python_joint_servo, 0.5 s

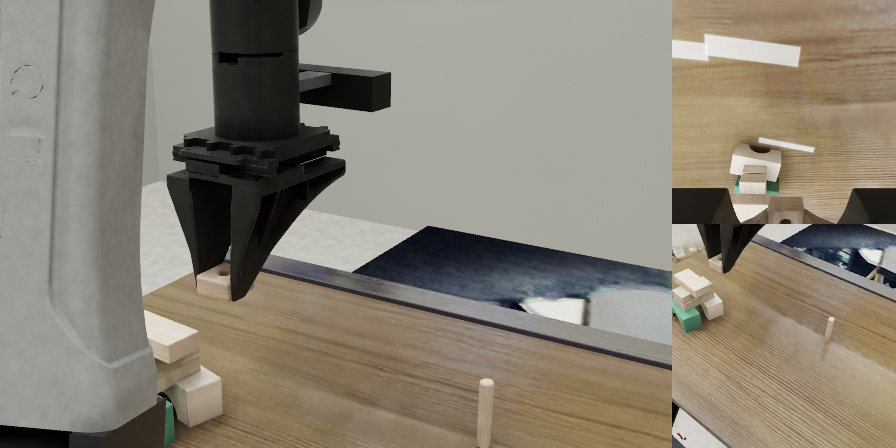R joints 20 107 86 -69 0 25, 281 119 104, -1 -1 -100, -9 -100 1, 24. Camera -187 -228 337, 83 46 -32, 48 -87 0
arm.servo_j([0.345, 1.873, 1.495, -1.209, 0.007, 0.438])
arm.gripper.move(0.024)

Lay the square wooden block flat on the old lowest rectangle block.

arm.servo_j([0.458, 1.824, 1.457, -1.206, 0.003, 0.609])
arm.gripper.move(0.013)
